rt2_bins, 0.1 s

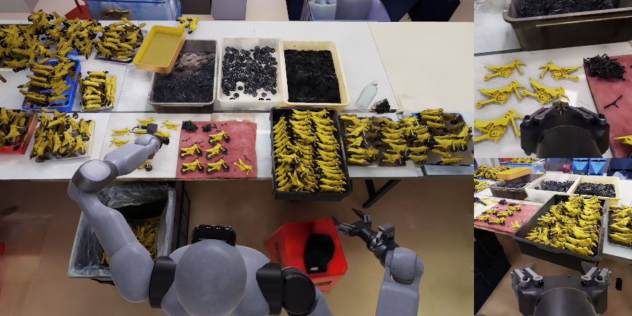R 300 -451 206, 74 32 -59, 39 -92 -1, 90. L 736 350 9, 64 -3 -77, -5 -100 -1, 3. Camera -85 -47 1274, 49 1 -87, 5 -100 1

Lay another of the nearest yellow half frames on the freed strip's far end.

0 128 128 128 128 128 128 0 128 130 129 128 128 128 255
